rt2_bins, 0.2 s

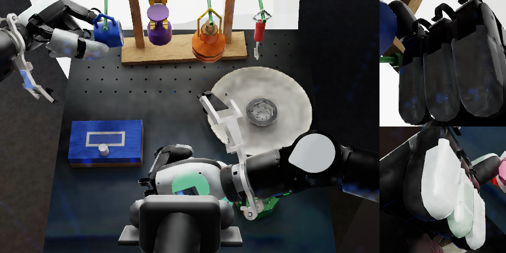R 320 17 135, 47 18 -86, 35 -94 -1, 13, tips 22 88 74, 26 52 80, 22 75 6, 41 72 -3, 58 70 -12. L 577 162 144, 4 -100 2, 96 3 -27, 44, tips 27 -106 79, 29 -39 86, 13 -78 8, 31 -76 -3, 47 -74 -13. Camera 3 0 859, 48 1 -87, 0 -100 -1

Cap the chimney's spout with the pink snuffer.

0 128 128 128 128 128 128 255 128 128 128 128 128 128 128 128 128 128 128 128 128 128 128 128 127 124 128 128 128 171 128 128 128 128 128 128 128 128 128 128 128 128 128 128 128
